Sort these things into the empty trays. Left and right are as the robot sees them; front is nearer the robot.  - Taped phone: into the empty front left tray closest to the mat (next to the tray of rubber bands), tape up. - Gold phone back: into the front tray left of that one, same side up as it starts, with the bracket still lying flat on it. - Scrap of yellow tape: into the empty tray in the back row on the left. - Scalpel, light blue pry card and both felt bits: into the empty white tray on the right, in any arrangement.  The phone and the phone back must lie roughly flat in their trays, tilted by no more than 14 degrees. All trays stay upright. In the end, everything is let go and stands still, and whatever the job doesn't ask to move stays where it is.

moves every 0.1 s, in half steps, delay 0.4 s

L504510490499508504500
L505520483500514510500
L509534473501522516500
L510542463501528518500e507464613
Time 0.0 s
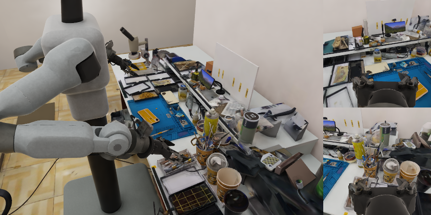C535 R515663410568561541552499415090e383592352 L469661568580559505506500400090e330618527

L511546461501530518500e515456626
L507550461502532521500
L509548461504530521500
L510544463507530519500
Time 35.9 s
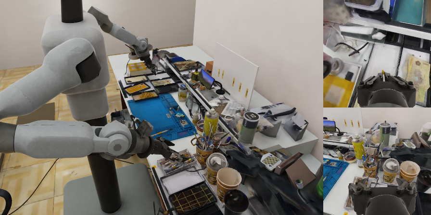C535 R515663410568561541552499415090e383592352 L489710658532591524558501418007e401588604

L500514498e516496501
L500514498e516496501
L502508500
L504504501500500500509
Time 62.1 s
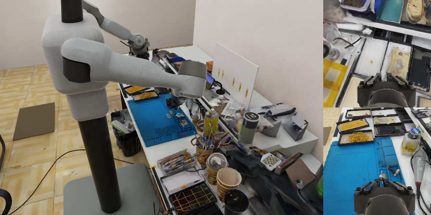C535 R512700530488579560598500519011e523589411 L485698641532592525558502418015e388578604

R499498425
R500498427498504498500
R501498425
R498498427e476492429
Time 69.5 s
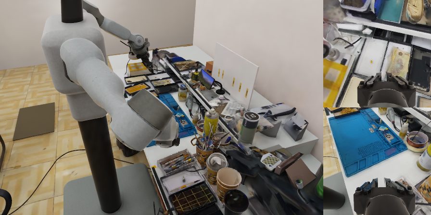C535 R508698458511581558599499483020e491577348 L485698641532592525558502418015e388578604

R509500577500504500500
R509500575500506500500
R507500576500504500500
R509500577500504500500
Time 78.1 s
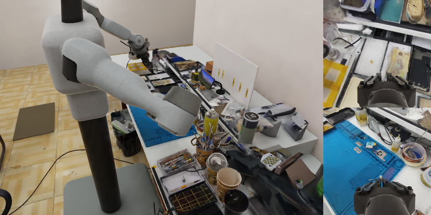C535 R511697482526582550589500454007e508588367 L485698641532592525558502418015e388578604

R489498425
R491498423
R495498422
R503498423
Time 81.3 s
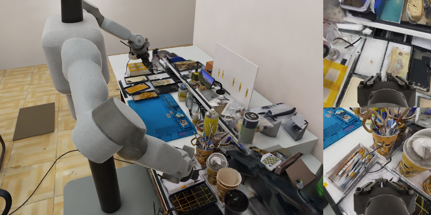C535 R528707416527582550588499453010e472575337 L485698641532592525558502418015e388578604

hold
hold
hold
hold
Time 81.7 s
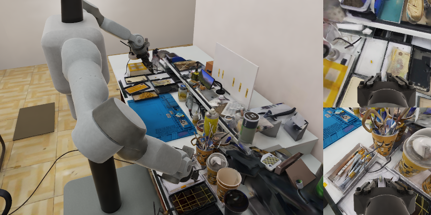C535 R528708416527582550588499453020e472575337 L485698641532592525558502418015e388578604

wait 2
R498484498
R497468493
R490448508
R484442524498502500500
R472458546
R468474557500504498500
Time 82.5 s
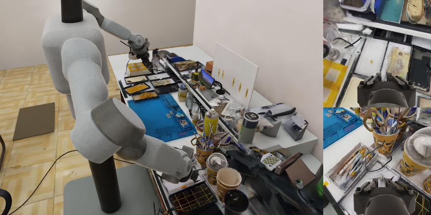C535 R527706415526583550588500453020e469574336 L485698641532592525558502418015e388578604

R455490559500504502529
R447496562499500504529
R449498562498500502519
R449498562498500502505
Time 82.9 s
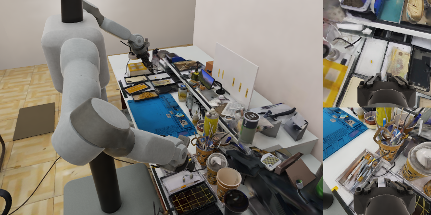C535 R523698422529583547587498450020e465573334 L485698641532592525558502418015e388578604

R450498568
R456498569499500504500
R463498573
R468498578499498504500
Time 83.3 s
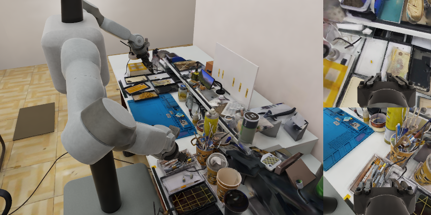C535 R514698433529585545586498448047e470574336 L485698641532592525558502418015e388578604

R478500577497500504500
R484496582
R492496584500498502500
R498498581
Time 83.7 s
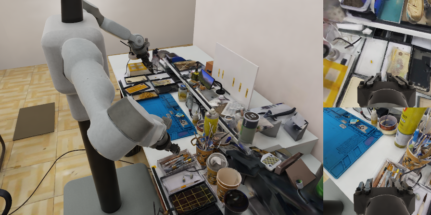C535 R508698445528586543584499446048e482578342 L485698641532592525558502418015e388578604

R506498580498498500500
R511500577e568522575
R510498581500498502500
R517496578498500500500
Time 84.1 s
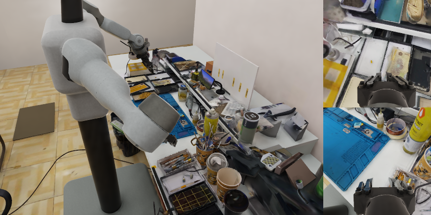C535 R507698460528587541583500445048e496583353 L485698641532592525558502418015e388578604

R519494580498500500500
R512496581
R513498577500500500500
R513500575498502500500
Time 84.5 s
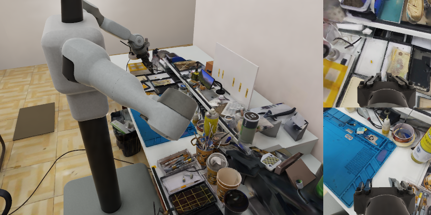C535 R510699473527588538582499443048e508587367 L485698641532592525558502418015e388578604

R513500577
R513498579500500502500
R513498575
R515496578498502500500
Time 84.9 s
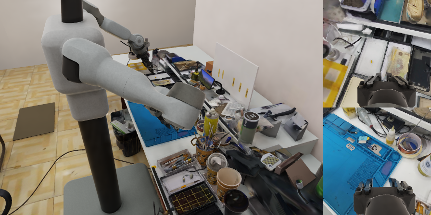C535 R513699487527589536581499442048e515591381 L485698641532592525558502418015e388578604

R511498575
R511498579500500502500
R511500575
R515500576498502500500
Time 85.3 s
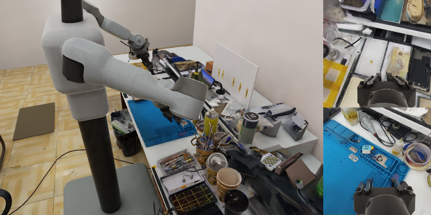C535 R516699501527590534580499440048e520594395 L485698641532592525558502418015e388578604

R510502569e507498576
R507502562500502502500e505494566
R510500548
R509498530
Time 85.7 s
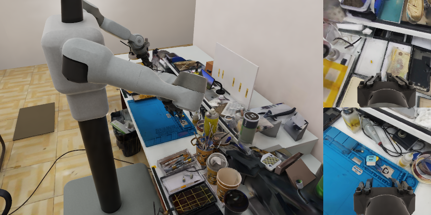C535 R519700515527591532579499439048e522596409 L485698641532592525558502418015e388578604

R504498525
R504500523
R504502525
R502502521498500502500e500494526
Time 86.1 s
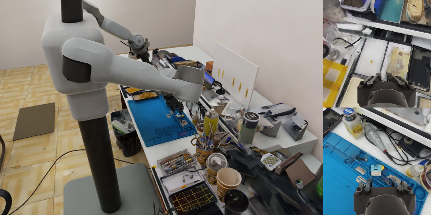C535 R520701525526591532578499438048e522596419 L485698641532592525558502418015e388578604

R501502516e500492522
R505498517
R504500515
R504500515
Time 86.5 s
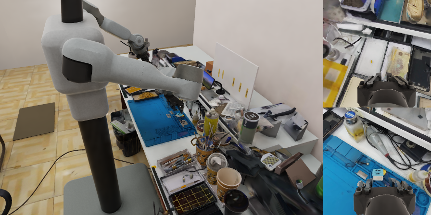C535 R521702528525592531578499438048e522596423 L485698641532592525558502418015e388578604

R502500511
R501498506
hold
hold
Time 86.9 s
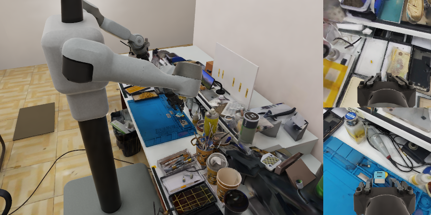C535 R522702531526592531578499438048e522596426 L485698641532592525558502418015e388578604

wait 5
R505510507498510500500
R510520512496518497500
R507532517496520497500
R503540519496520499500
R500536512496510499500
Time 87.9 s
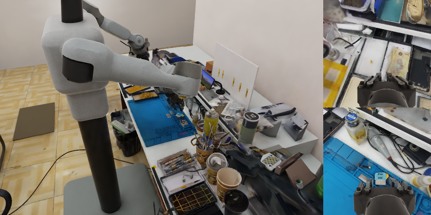C535 R523702532527592529576498436048e521597429 L485698641532592525558502418015e388578604

R495528505
R498516500500500500481e492522497
R500508498500500500481e495518493
R499504496500502502487
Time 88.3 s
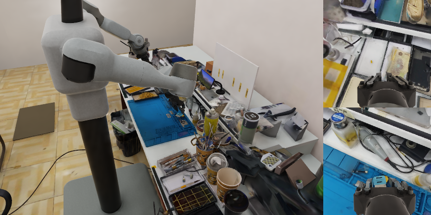C535 R524708536531592523568495427048e518602435 L485698641532592525558502418015e388578604

R503504494500502500493
R503504494500500500493
R503504494498500500492
R501488492
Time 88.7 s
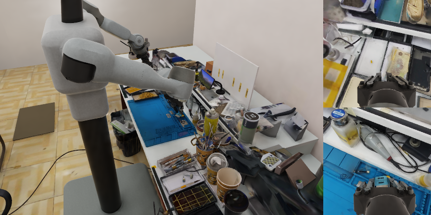C535 R524710536531592524568496427037e517605436 L485698641532592525558502418015e388578604

R501474492
R502462498
R502460500
R504474499
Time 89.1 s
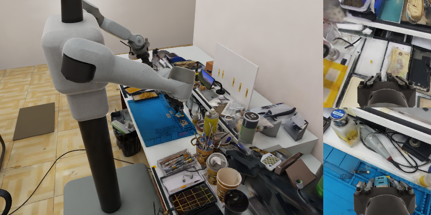C535 R524710536531592523568495427037e517604435 L485698641532592525558502418015e388578604

R504490499e499504492
R503500496e499508492
hold
R501502496
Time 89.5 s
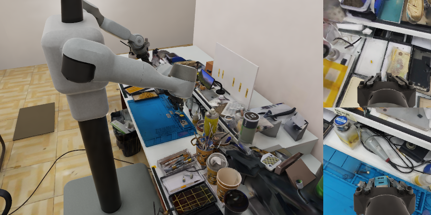C535 R524703536531592523568495427037e518602435 L485698641532592525558502418015e388578604

R503500496
hold
hold
hold
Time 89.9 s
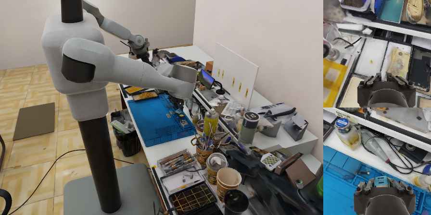C535 R524703536531592523568495427037e518602434 L485698641532592525558502418015e388578604

hold
R497496483
R495490469
R496484451
R496480438502502500490
R492484430
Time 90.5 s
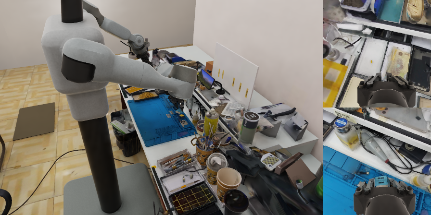C535 R523703535531592523568495427037e519602432 L485698641532592525558502418015e388578604

R492486428500504500490
R488490429
R486492431
R482498428
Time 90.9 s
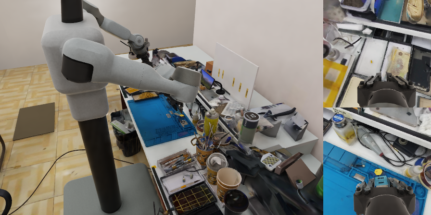C535 R521699524531592524568496427037e520600422 L485698641532592525558502418015e388578604

R482498428
R482500428500502500490
R480502430
R478502427500504502490
